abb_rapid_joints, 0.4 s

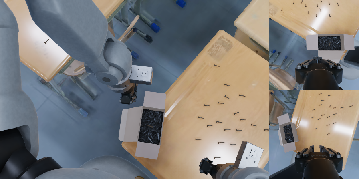R joints -30 38 -32 134 140 -37 84, 278 -98 144, 12 21 -97, 29 -94 -17, 20. L joints 125 51 -43 -126 -101 20 -11, 305 188 100, 11 -17 -98, -85 -53 0, 6. Camera 107 20 1029, 23 20 -95, 65 -76 0
T_ROB_R: MoveAbsJ [-29.8,38.0,-32.0,133.9,140.5,-36.7,83.8], vmax, fine, tool0;
T_ROB_R: g_MoveTo 20.3;
T_ROB_L: MoveAbsJ [125.1,51.5,-43.4,-126.5,-100.6,19.7,-11.0], vmax, fine, tool0;
T_ROB_L: g_MoveTo 5.6;

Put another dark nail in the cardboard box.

T_ROB_R: g_MoveTo 20.1;
T_ROB_L: MoveAbsJ [136.7,62.7,-53.5,-123.1,-98.3,19.1,-13.4], vmax, fine, tool0;
T_ROB_L: g_MoveTo 0.0;
